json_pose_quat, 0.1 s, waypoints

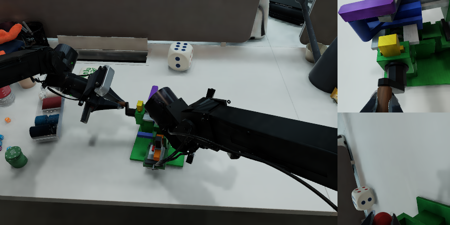R 383 -101 142, 73 -32 -61, -56 23 -80, 19. L 460 134 109, 6 -85 -52, -96 9 -26, 14. Camera -32 -36 616, 68 5 -73, 7 -100 0
{"right": {"position": [0.383, -0.101, 0.142], "rotation": [0.239, -0.493, 0.748, -0.374], "gripper": 0.019}, "left": {"position": [0.460, 0.134, 0.109], "rotation": [0.274, 0.542, -0.684, 0.405], "gripper": 0.014}}

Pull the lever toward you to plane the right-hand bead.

{"right": {"position": [0.385, -0.105, 0.142], "rotation": [0.242, -0.502, 0.741, -0.374], "gripper": 0.000}, "left": {"position": [0.459, 0.134, 0.109], "rotation": [0.276, 0.542, -0.682, 0.406], "gripper": 0.000}}
